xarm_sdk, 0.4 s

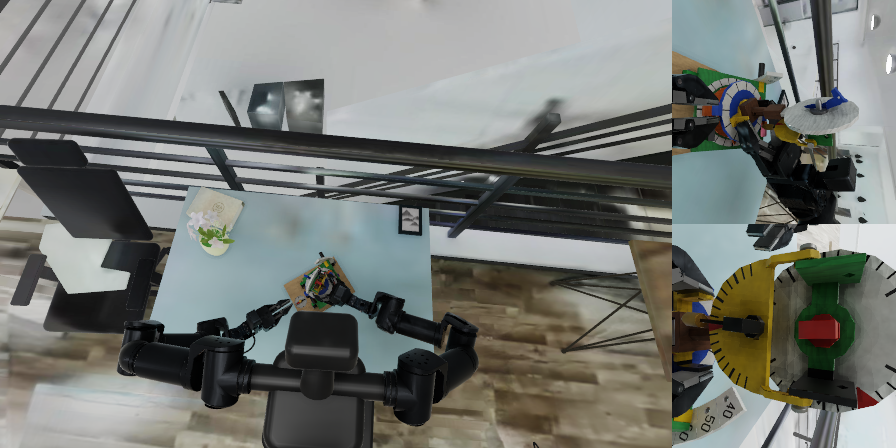R 310 42 164, 39 87 -31, 92 -38 11, 70. L 222 151 182, 62 -74 -25, -76 -64 1, 12. Camera 72 -22 1427, 37 1 -93, 8 -100 2
right.set_servo_cartesian([310.2, 41.7, 164.0, 161.5, -70.7, 85.4])
right.set_gripper_position(559)
left.set_servo_cartesian([221.7, 151.4, 181.8, 177.1, -75.5, -47.1])
left.set_gripper_position(95)

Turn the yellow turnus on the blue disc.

right.set_servo_cartesian([310.1, 41.4, 164.2, 161.4, -70.8, 85.6])
right.set_gripper_position(651)
left.set_servo_cartesian([221.7, 151.3, 181.8, 177.2, -75.5, -47.2])
left.set_gripper_position(92)
